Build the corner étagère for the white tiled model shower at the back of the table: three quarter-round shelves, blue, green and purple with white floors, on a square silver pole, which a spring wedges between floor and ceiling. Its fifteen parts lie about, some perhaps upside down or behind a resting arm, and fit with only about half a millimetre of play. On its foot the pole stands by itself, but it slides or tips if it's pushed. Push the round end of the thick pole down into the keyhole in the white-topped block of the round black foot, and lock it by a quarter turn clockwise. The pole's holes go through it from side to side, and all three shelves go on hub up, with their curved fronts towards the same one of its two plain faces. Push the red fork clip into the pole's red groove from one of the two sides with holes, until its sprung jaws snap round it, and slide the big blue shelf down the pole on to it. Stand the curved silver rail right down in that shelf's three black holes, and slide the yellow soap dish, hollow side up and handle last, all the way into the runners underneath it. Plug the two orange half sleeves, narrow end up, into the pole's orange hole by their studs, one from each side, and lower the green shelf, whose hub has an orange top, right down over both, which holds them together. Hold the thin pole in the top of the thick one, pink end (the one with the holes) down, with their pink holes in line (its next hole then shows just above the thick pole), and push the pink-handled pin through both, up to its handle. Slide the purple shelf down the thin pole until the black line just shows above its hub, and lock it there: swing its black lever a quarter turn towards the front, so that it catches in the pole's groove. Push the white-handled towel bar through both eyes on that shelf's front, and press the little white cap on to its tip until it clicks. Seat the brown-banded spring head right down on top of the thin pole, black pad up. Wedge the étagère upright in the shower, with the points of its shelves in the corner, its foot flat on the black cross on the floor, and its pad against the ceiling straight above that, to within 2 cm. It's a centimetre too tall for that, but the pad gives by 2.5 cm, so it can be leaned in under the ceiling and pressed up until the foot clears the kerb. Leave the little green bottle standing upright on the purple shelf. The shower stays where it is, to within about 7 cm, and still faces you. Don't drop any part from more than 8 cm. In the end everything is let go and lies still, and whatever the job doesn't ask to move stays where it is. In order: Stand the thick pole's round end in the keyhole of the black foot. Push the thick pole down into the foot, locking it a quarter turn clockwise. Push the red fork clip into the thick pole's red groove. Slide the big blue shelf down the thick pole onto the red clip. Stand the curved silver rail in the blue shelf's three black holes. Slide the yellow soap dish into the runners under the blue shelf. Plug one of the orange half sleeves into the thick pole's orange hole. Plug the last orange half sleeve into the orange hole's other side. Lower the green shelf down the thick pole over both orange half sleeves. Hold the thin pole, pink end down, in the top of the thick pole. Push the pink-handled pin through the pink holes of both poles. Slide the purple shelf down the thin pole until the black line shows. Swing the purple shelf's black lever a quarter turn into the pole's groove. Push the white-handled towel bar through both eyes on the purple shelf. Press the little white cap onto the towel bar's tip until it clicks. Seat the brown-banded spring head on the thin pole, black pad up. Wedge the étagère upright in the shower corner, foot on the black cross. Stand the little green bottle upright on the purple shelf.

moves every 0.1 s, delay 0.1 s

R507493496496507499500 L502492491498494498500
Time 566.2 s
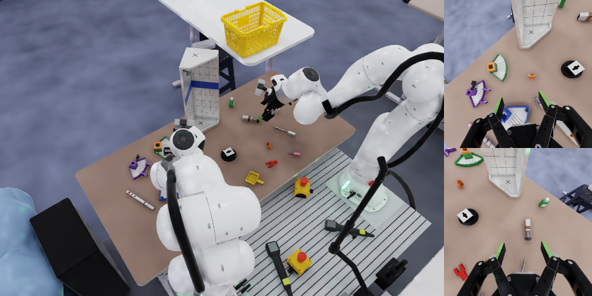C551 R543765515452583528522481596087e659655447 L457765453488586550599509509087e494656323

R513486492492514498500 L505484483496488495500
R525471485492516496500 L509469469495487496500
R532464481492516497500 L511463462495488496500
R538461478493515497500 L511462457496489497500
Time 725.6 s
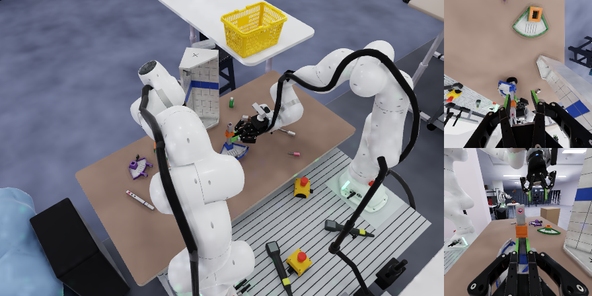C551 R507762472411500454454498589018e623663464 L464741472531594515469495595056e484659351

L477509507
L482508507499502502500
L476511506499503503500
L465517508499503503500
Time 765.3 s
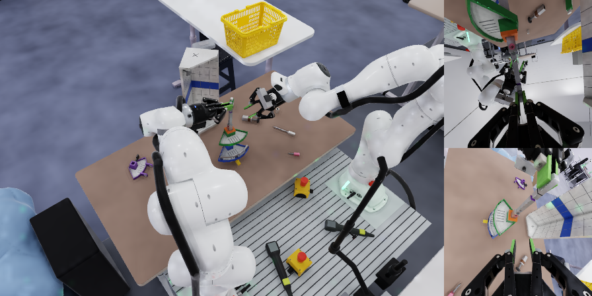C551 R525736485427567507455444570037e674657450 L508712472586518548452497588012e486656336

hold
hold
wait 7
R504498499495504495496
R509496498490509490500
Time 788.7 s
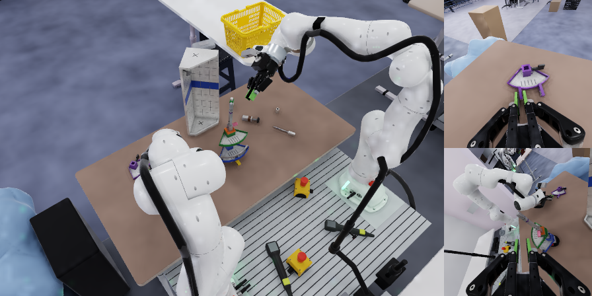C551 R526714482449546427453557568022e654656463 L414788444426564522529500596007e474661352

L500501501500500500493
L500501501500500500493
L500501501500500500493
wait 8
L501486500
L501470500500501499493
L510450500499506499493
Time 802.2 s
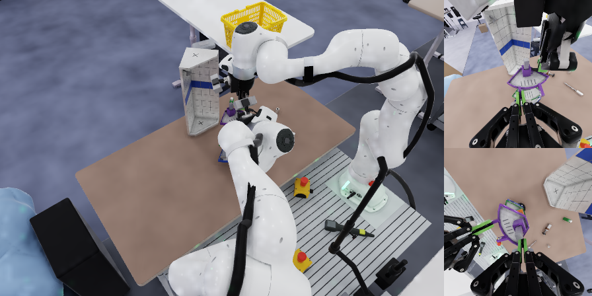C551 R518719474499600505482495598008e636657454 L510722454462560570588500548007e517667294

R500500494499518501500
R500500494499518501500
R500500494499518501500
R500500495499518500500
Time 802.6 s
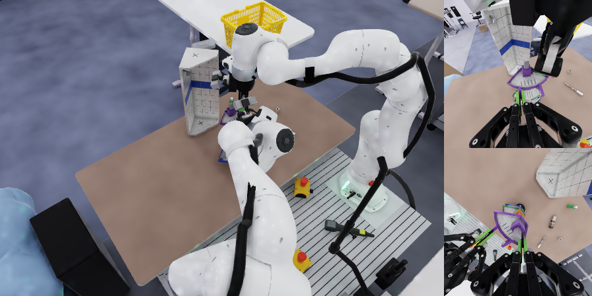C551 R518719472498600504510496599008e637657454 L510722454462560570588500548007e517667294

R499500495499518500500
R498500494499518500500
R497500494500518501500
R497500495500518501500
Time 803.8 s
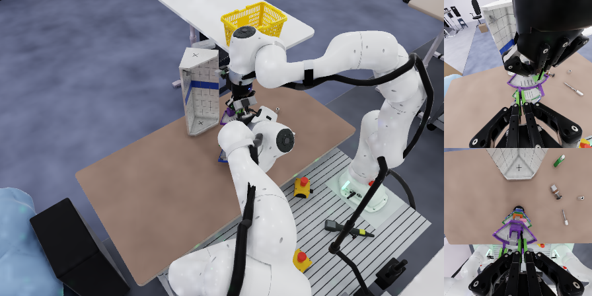C551 R515719467499600504581499558008e635658453 L510722454462560570588500548007e517667294

R495500496499518501500
R494500497499518500500
R494500498499518500500
R496500499500510500500
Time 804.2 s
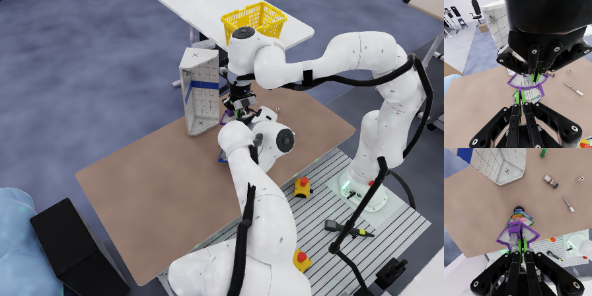C551 R514719466499600504594500534008e634658453 L509722454462560570588500548007e517667294

R497500499
R497499499
R497499499
R497500499
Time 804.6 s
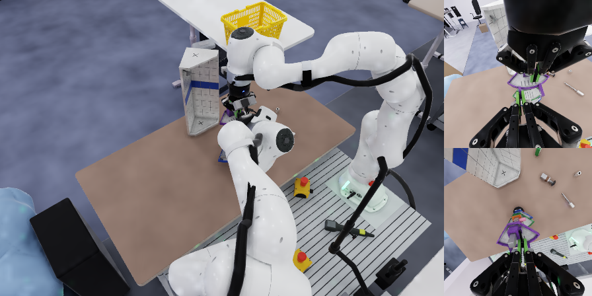C551 R514719466499600504595499532008e633658453 L509722454462560570588500548007e517667294

R497500499
R497500499
R497500499
R496500499
R496500499
R496500499
R496500499
R496500499
R498500499499492501505
R499500500499484500505
R499500500499490500500
hold
L498500500
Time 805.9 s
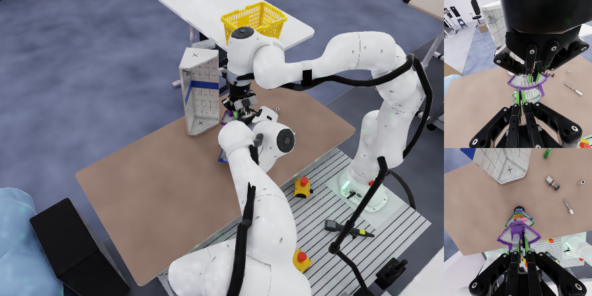C551 R514719466499600503589500545013e633658453 L510722454462560571588499547007e517667294

L498500500
L498500500
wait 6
R501491500 L500500500500500500516
R501481500 L500500500500500500516
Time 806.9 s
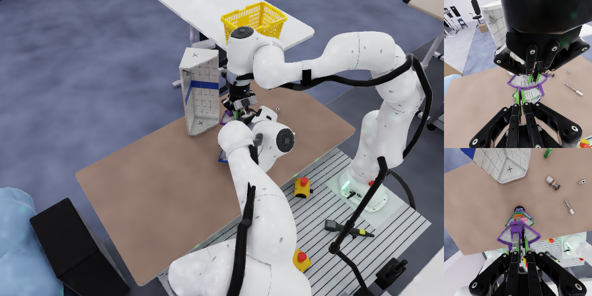C551 R514718466499600503589500545013e633658453 L510722454462560571588499548008e517667294

R501475500 L500500500500500500515
R501477500 L500501500500500500506
R510483508499494498512
R521485517498488496512
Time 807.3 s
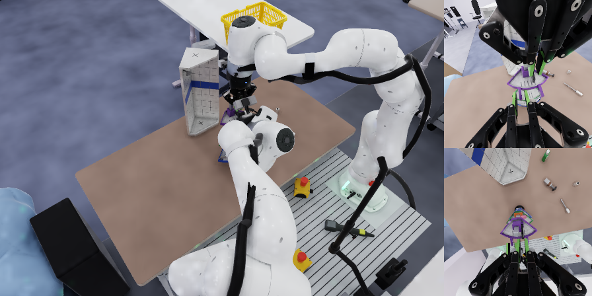C551 R515709466500600503587499549016e633658454 L510722454462560571588499547023e517667294

R518490516498492497510
R516503514499495499500 L503498495
R518516515499494499500 L505494491
R525520523499494498500 L506491488
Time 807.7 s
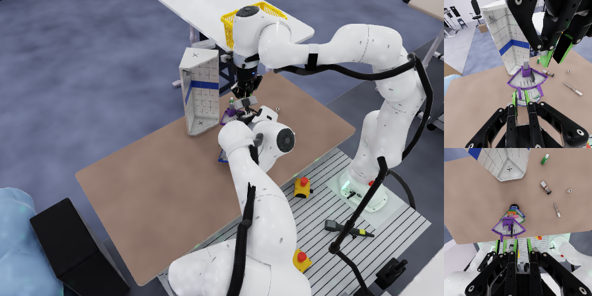C551 R523709473504600500581497558025e636657454 L511721453463560571588499547023e517667293

R518511517499496499500 L503493491
R515513511499496500500 L502495492
R516519514499496500500 L503494491
R523524521499496499500 L505491487
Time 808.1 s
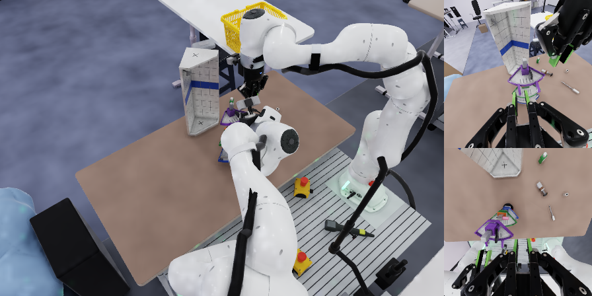C551 R531715480505600499577497563025e642656455 L513718449462560571588499547023e516669289

R515515514499497500500 L504494490
R513516510500497500500 L500498496
R516520513500496500500
R522527520499496499500
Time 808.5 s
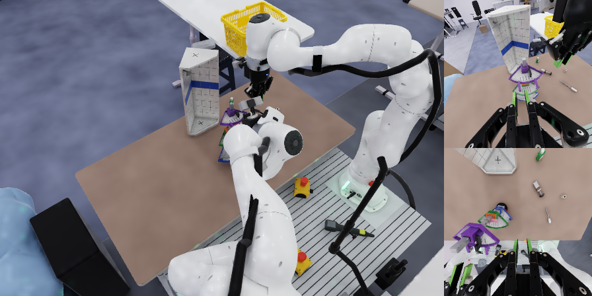C551 R538723486507600498574496568025e647655455 L513717447462560571588500548023e515670286

R515517514
R512517511500497500500
R514521512500496500500
R521528518499496499500
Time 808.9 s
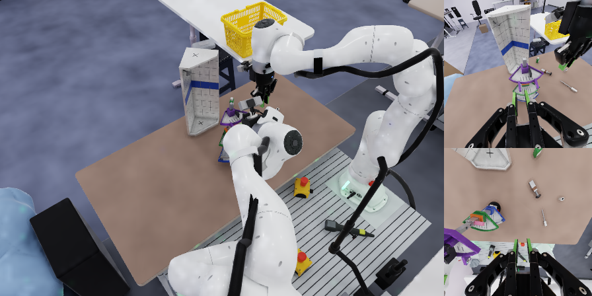C551 R544732492508600497570496571025e650655455 L513717447462560571588499548023e515670286

R514519513
R512517510500498500500
R514522512500496500500
R519530517499496499500
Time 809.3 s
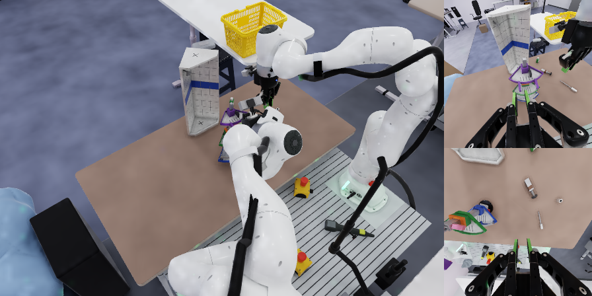C551 R550740497510599496567497574025e652655455 L513717447462560571588499547023e515670286

R513520512
R511518509500497500500e505500505
R513523511500496500500
R518531515499496500500
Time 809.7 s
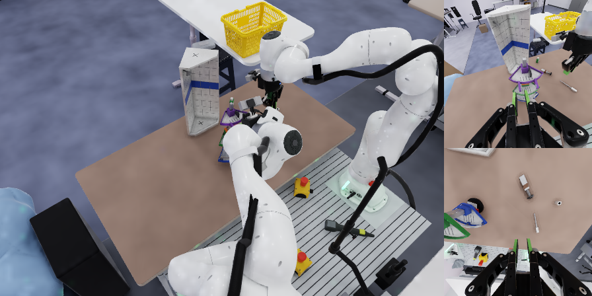C551 R556750503511599495563497577025e653655456 L513717447462560571588499547023e515670286

R511521511
R509519509500497499500
R512525510500496499500
R516534514499496499500
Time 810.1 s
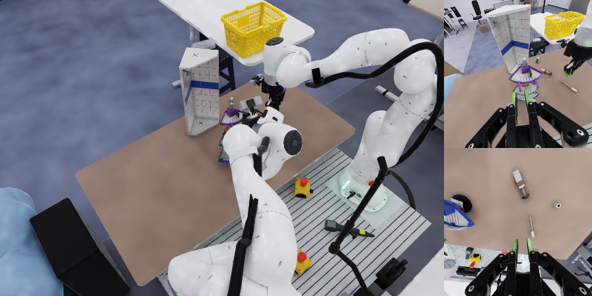C551 R561760507513599494559497581025e653655458 L513717447462560571588499547023e515670286

R511523510
R508519507499497500500
R507521505499495499500
R509527507499496499500
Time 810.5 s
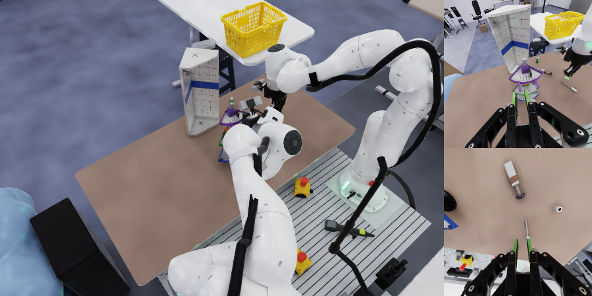C551 R566769510514599492555499584025e650656459 L513717447462560571588499547023e515670286

R506521506500497500500
R505513504500497500500
R505511502
R502511502499499500500
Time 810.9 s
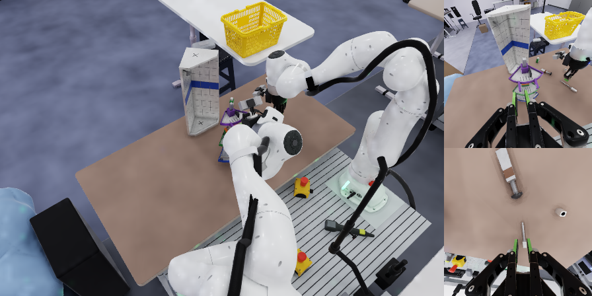C551 R568776512515599492552499586025e647656461 L513717447462560571588499547023e515670286

R501510501
R501508500500499500500
R501507500
R502508499500498500500
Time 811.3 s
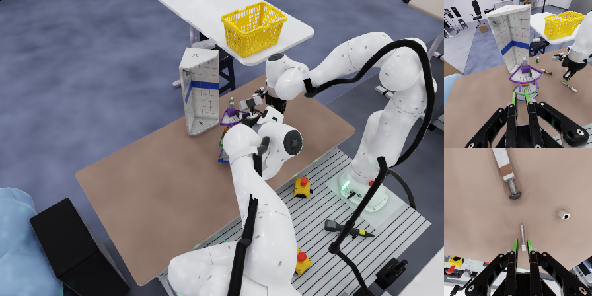C551 R568780512515598492550499586025e645656461 L513717447462560571588499547023e515670286

R502508500
R501506500
R500503500
hold
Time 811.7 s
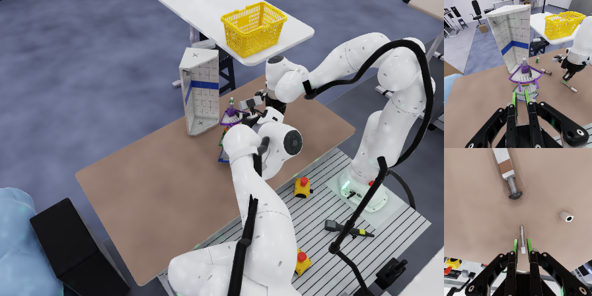C551 R568782513515598492550499587025e644656462 L513717447462560571588499547023e515670286

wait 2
R501506499
R502511499
R501509499
R501508499
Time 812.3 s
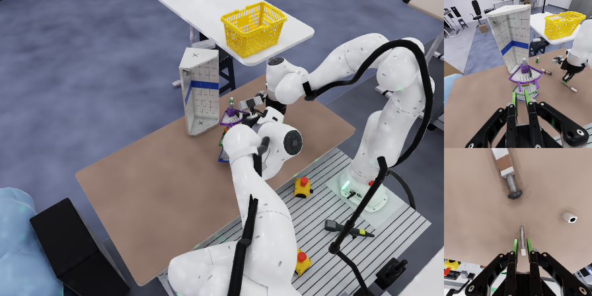C551 R569785512515598492550499587025e643657462 L513717447462560571588499547023e515670286

R501507499
R501509499
R500506500
R500504500
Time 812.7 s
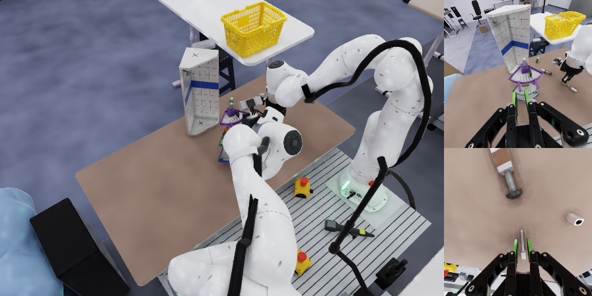C551 R569788512515599492550499587025e642657462 L513717447462560571588499547023e515670286

R501505499
R501508499
R501508500
R500504500500500500474
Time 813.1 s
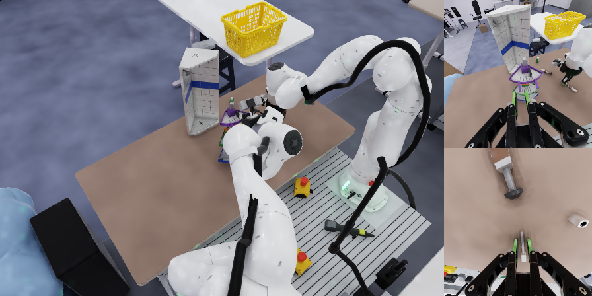C551 R570790512515599492550499587025e641657463 L513717447462560571588499547023e515670286

R500501500500500500474
R500499500500500500477
R500499500500500500486
R500499500500500500494
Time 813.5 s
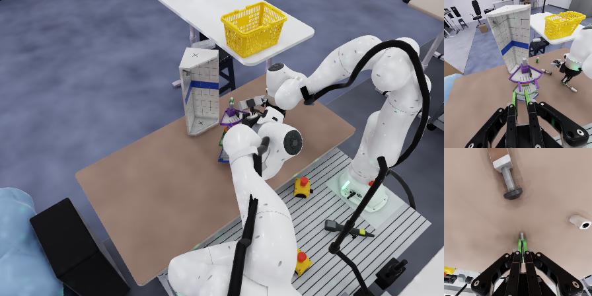C551 R570791512515598492550499587005e640657463 L513717447462560571588499547023e515670286

R500499500500500500494
R500499500500500500494
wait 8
L500500500500500500505
L500500500500500500505
hold
hold
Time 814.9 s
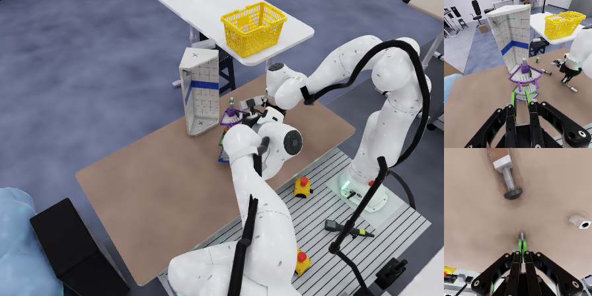C551 R570790512515598492550500587005e640657463 L513717447462560571588499547028e514670286

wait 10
L501500500e499500500
L504500499500501498500e498500498
L507499498500502496500e496501497
L510498497500504495500e494502495
L511497495500505494500e493503492
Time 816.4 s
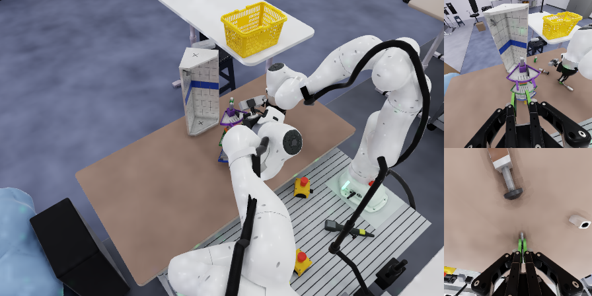C551 R570790512515598492550499587005e640657463 L516716447467562572589495545028e513670285

L514496494500506492500e492504490
L516495493501506490500e490504490
L518493493501507489500e488504489
L519491491502508488500e486504488
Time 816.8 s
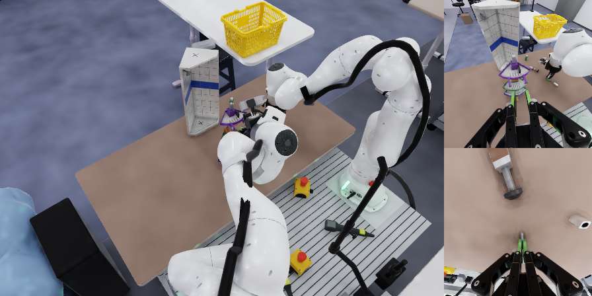C551 R570790512515598492550499587005e640657463 L523714444483565574591482537028e508671282

L519488491502509487500e484505488
L518487490503509486500e482505488
L517485490504509485500e481505489
L515483490505509485500e479506488
